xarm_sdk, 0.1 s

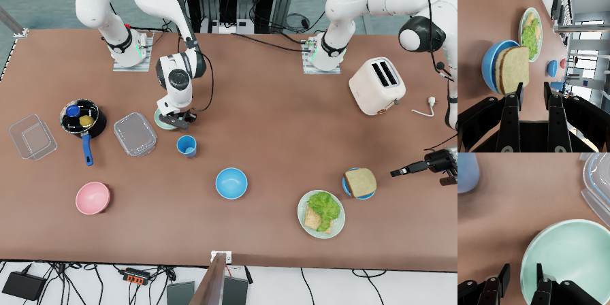R 382 -201 50, -6 -18 -98, -27 -95 19, 37. L 649 676 160, 24 -88 -41, 12 -39 91, 32. Camera 868 35 1036, -32 -1 -95, -2 100 0
right.set_servo_cartesian([382.3, -200.7, 50.1, 169.3, 0.3, -15.7])
right.set_gripper_position(351)
left.set_servo_cartesian([649.1, 676.3, 159.7, 114.2, 0.5, 15.5])
left.set_gripper_position(307)

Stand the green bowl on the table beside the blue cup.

right.set_servo_cartesian([382.3, -200.8, 50.0, 169.3, 0.3, -15.7])
right.set_gripper_position(313)
left.set_gripper_position(304)
